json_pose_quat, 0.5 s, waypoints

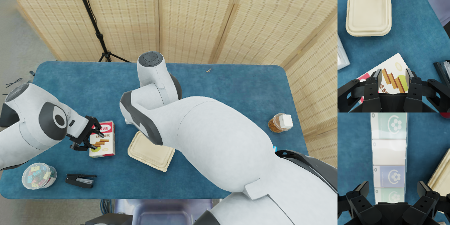R 541 88 115, -1 0 -100, -99 -11 1, 85. L 370 305 128, -11 -32 -94, -94 33 0, 41. Camera 209 17 840, 40 1 -92, 9 -100 2
{"right": {"position": [0.541, 0.088, 0.115], "rotation": [0.002, 0.744, -0.668, -0.003], "gripper": 0.085}, "left": {"position": [0.370, 0.305, 0.128], "rotation": [0.141, 0.570, -0.803, 0.102], "gripper": 0.041}}

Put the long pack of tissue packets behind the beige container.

{"right": {"position": [0.543, 0.090, 0.114], "rotation": [-0.002, 0.746, -0.666, -0.002]}, "left": {"rotation": [0.143, 0.571, -0.802, 0.100], "gripper": 0.042}}
